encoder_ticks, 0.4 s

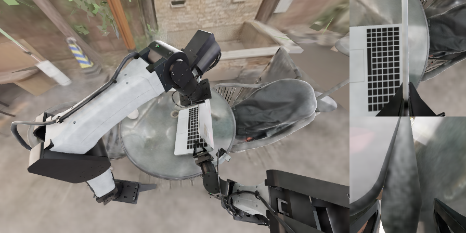R joints 73 105 12 75 55 80, 220 -71 81, 95 27 -18, -4 -46 -89, 66. L joints -48 116 129 -68 -2 -52, 342 -51 280, 41 -39 -82, -1 -91 42, 4. Camera 59 3 575, 55 12 -82, 10 -99 -7
2875,3245,2180,2896,2678,2963,66,1507,3364,3513,1269,2022,1460,4

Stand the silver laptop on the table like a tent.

2875,3249,2180,2901,2677,2963,3,1507,3364,3512,1269,2022,1460,0
